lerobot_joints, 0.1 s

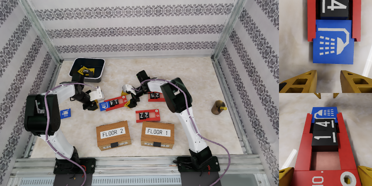R joints 29 142 98 -20 -62 -60, 374 73 16, -25 87 -43, 96 28 0, 70. L joints -2 101 61 -41 23 71, 334 235 38, 14 -38 -91, -96 -28 -3, 25. Camera -167 -41 893, 56 2 -83, -1 -100 -3
{"right_j1.pos": 29.5, "right_j2.pos": 141.5, "right_j3.pos": 97.5, "right_j4.pos": -20.1, "right_j5.pos": -61.7, "right_j6.pos": -60.4, "right_grip.pos": 75, "left_j1.pos": -1.8, "left_j2.pos": 101.1, "left_j3.pos": 61.4, "left_j4.pos": -40.7, "left_j5.pos": 23.3, "left_j6.pos": 71.3, "left_grip.pos": 27}

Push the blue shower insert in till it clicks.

{"right_j1.pos": 29.5, "right_j2.pos": 141.5, "right_j3.pos": 97.5, "right_j4.pos": -20.1, "right_j5.pos": -61.7, "right_j6.pos": -60.4, "right_grip.pos": 63, "left_j1.pos": -1.7, "left_j2.pos": 103.2, "left_j3.pos": 60.2, "left_j4.pos": -39.9, "left_j5.pos": 21.9, "left_j6.pos": 71.6, "left_grip.pos": 26}
